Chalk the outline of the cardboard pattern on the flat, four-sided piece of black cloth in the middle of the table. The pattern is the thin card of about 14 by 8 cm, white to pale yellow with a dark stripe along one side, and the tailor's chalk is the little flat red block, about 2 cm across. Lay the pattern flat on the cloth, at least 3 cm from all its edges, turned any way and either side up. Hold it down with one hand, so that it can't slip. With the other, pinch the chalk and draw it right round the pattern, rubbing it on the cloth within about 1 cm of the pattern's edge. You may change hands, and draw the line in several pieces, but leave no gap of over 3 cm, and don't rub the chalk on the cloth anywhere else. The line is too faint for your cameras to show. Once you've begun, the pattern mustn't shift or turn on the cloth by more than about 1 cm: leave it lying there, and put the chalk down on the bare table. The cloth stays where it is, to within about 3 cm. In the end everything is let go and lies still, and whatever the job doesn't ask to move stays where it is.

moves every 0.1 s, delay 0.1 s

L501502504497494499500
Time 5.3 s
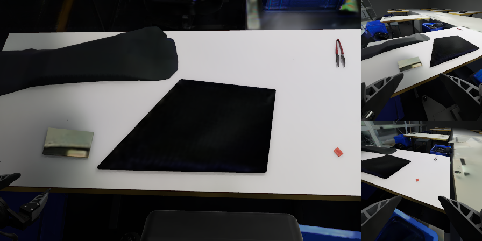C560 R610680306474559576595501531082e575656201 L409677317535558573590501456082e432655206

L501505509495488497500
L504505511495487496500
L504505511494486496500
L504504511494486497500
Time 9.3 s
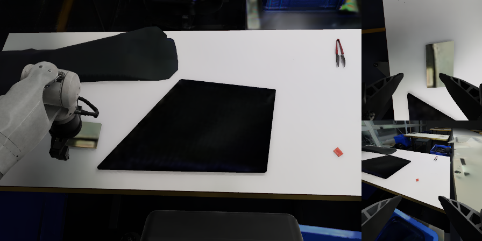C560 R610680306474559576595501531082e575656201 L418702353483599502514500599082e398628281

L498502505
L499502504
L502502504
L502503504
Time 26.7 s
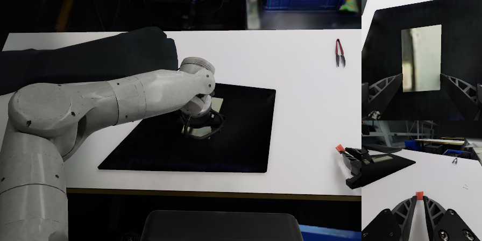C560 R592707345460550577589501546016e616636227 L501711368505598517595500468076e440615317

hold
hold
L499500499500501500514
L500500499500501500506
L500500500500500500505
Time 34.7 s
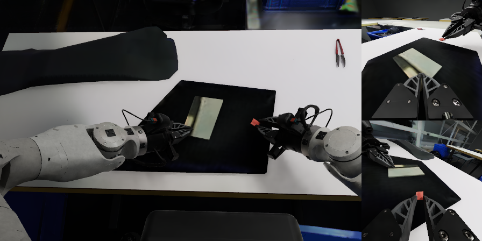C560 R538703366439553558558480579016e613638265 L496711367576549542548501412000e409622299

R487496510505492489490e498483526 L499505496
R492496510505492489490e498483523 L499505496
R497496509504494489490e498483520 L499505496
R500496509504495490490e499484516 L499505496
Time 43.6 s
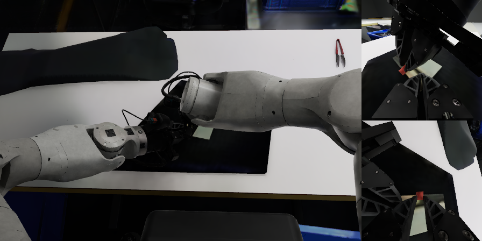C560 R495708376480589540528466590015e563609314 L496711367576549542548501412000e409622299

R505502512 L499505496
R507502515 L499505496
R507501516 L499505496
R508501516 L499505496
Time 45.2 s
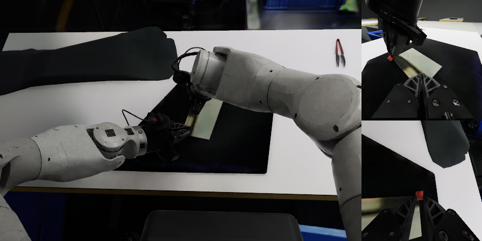C560 R501709395480590540528466590015e555612314 L496711367576549542548501412000e409622299

R513500499 L499505496
R517500498 L499505496
R517500498 L499505496
R517500497 L499505496
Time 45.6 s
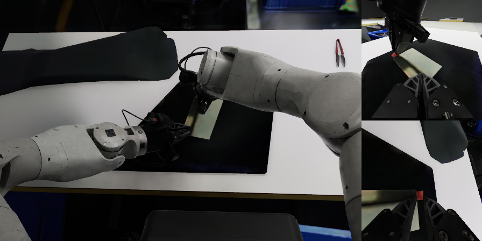C560 R505709394479589540528466590015e559611314 L496711367576549542548501412000e409622299

R517500497 L499505496
R517500497 L499505496
R517501498 L499505496
R518501498 L499505496
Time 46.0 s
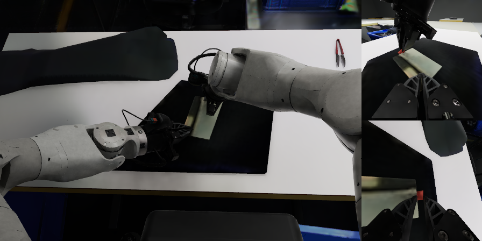C560 R511709392479589540528466590015e564609314 L496711367576549542548501412000e409622299

R518500497 L499505496
R518500497 L499505496
R517500497 L499505496
R517500497 L499505496
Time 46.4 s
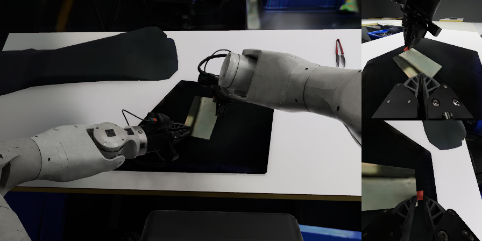C560 R517709391479589540528466590015e569608314 L496711367576549542548501412000e409622299

R518500497 L499505496
R518501498 L499505496
R517501498 L499505496
R510500493 L499505496
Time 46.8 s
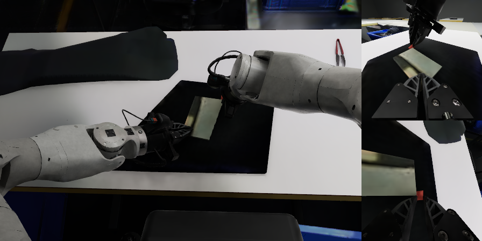C560 R523709390479589540528466590015e574606313 L496711367576549542548501412000e409622299

R502500488 L499505496
R499500490 L499505496
R496501489 L499505496
R495501487 L499505496
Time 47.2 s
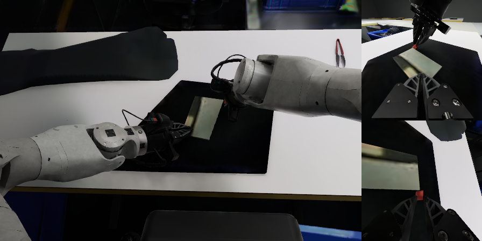C560 R524709387480589541528465590015e576605312 L496711367576549542548501412000e409622299

R495500489 L499505496
R495500488 L499505496
R495501486 L499505496
R496501489 L499505496
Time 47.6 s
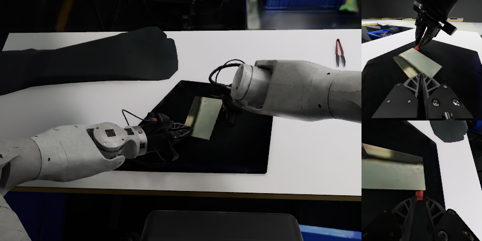C560 R522709383480589541528465589015e578605312 L496711367576549542548501412000e409622299

R495501489 L499505496
R495500486 L499505496
R496500488 L499505496
R496501488 L499505496
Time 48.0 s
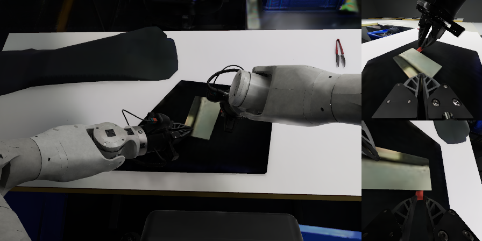C560 R521709379480589540528465590015e579604311 L496711367576549542548501412000e409622299

R495501486 L499505496
R495501489 L499505496
R495501488 L499505496
R495500486 L499505496
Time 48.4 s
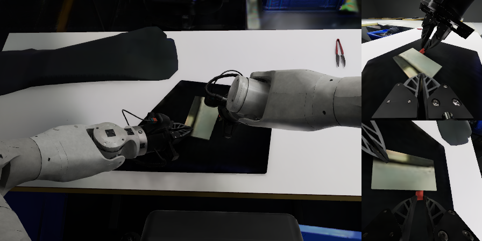C560 R519709376480589541528465589015e580604311 L496711367576549542548501412000e409622299

R496500489 L499505496
R496501489 L499505496
R496501486 L499505496
R496501489 L499505496
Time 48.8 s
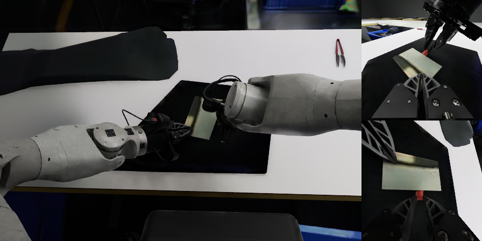C560 R518709372480589541528465590015e581604310 L496711367576549542548501412000e409622299

R498495494 L499505496
R499488497 L499505496
R499484500 L499505496
R498487504 L500500499
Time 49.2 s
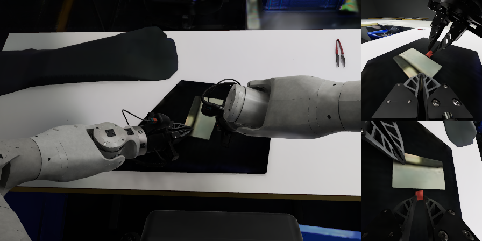C560 R518707369481590539527467590015e583603310 L496711367576549542548501412000e409621299

R498493504 L501494501
R499495503 L501489503
R499495503 L503491509500501499500
R499495503 L505494514501502498500
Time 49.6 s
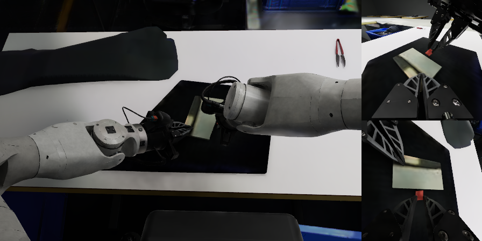C560 R518706369480590539527467590015e583602310 L496709368576551540547500412000e409621299

R498496503 L504496512
R499497502 L504497512
R500498502 L506497514500501499500
R500498502 L505496511
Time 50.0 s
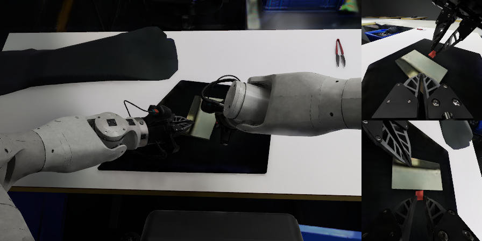C560 R517705370480590540528466590015e583602310 L498709372578550539545500411000e412621301

R494500502497500503490 L502497511501501499500
R488500503494500505490 L505497512
R488500503494500504490 L505496513501501499500
R488501503494499505490 L505497512501502499500
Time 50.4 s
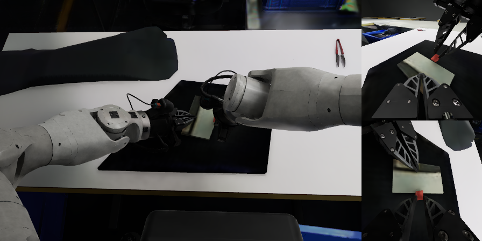C560 R514705370476591534529474592015e581602310 L499709376578550538543500410000e415622303

R486501503493499506490 L505497513
R489501504494500504490 L504496512
R488501504494500504490 L504497512500501499500
R486501503492500506490 L505498513500502499500
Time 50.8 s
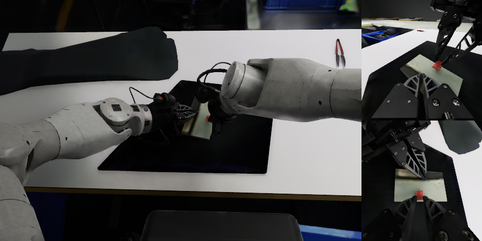C560 R509705371469592524530485594015e577603312 L500709380579549536541500409000e419624305

R488501503494500505490 L504496513
R489501504494500504490 L503496513501501499500
R487502502493500505490 L505497512
R488501504494500505490 L505497512501501498500
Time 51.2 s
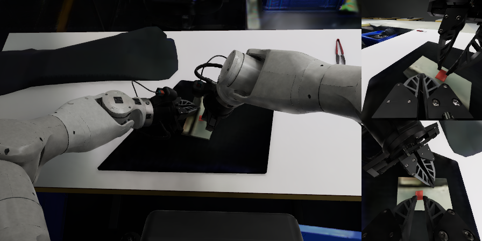C560 R504705372462591515530497595015e573606313 L501709384580549534539500408000e423625307

R490501503494500504490 L504497511
R489501503495500504490 L503497511
R489501502495500504490 L504496511501501499500
R492502501496500503490 L504497508
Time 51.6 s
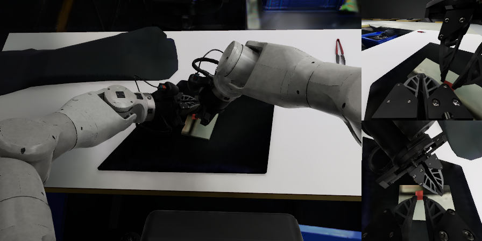C560 R500705373457590507530507595015e568608314 L502709388581548533538500407000e427627309

R493501502496500503490 L503496508
R493501501496500503490 L503496508
R492501502496500503490 L504496508501501499500
R493501501496500503490 L503497507
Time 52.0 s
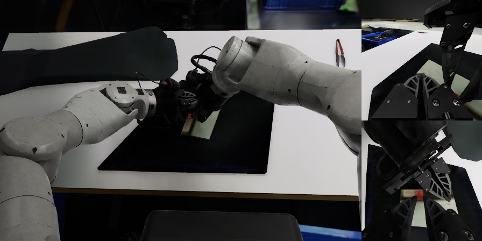C560 R497705374453588502529514595015e564611314 L503709390582548532537500407000e431628309

R494501502497500503490 L503497507
R495501502 L503497506500501499500
R496503500 L502498503
R498504499 L500500502
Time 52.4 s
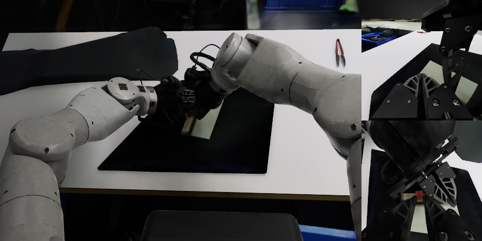C560 R496705374451587500529517594015e561613314 L503709392582548531536500407000e433630310

R499505499 L501500500
R499505499 L502500499
R499505499 L502500499
R500505499 L501501499
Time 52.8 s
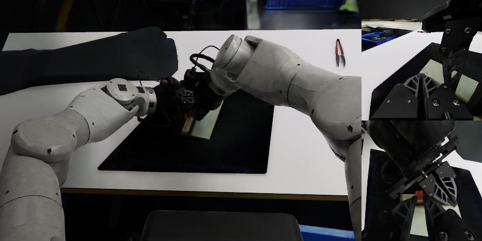C560 R495707375450587500529517594015e560614314 L503710391582548531536500407000e434630310

R500504499
R501505499 L501500499
R500505499 L501501499
R501506498 L501502498
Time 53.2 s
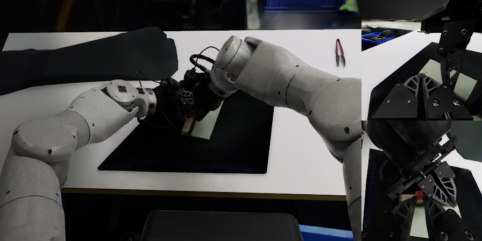C560 R495708375450587500530517594015e560615314 L503710391582548532536500407000e434631310

R500506498 L500503498
R501506499 L500504497
R500506499 L500505497
R500504499 L500504497
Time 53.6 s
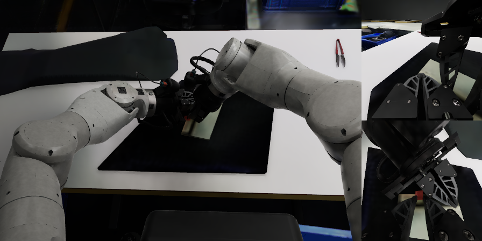C560 R495709375450587500530517594015e559616314 L503711391582547532536501407000e434631310

R500503499 L500504497
R501502499 L500504497
R501502498 L500504497
R501502498 L500504497
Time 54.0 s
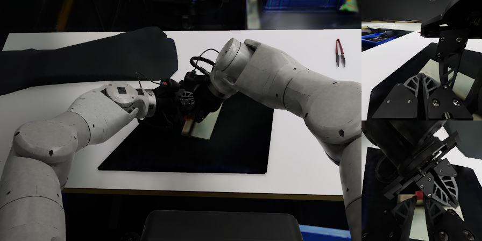C560 R495709374450587500529517594015e559616314 L503711391582547532536501407000e434631310

R501502500 L500504497
L500504497
L500504497
L500504497
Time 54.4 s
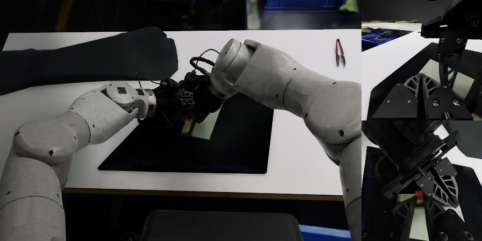C560 R495710375451587500529517594015e559616314 L503711391582547532536501407000e434631310

L500504497
L500504497
L500504497
L500504497
R500502499 L500504497
R500503499 L500504497
R500504499 L500504497
R501503499 L500504497
R501502499 L500504497
